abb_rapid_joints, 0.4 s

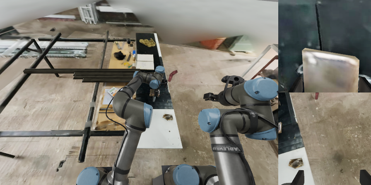R joints -92 -54 -111 -78 82 15, 332 -432 479, 46 -16 -87, -32 -95 1, 88. L joints -113 -146 -52 -72 92 69, 710 -186 77, 0 0 -100, -100 3 0, 87. Camera -41 10 1027, 62 -3 -78, -2 -100 2
T_ROB_R: MoveAbsJ [-91.7,-53.8,-111.3,-78.0,82.4,14.5], vmax, fine, tool0;
T_ROB_R: g_MoveTo 87.6;
T_ROB_L: MoveAbsJ [-112.7,-145.8,-52.1,-71.9,91.7,69.0], vmax, fine, tool0;
T_ROB_L: g_MoveTo 87.4;

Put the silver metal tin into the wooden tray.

T_ROB_L: MoveAbsJ [-112.7,-145.8,-52.0,-72.2,91.8,69.0], vmax, fine, tool0;
T_ROB_L: g_MoveTo 35.6;
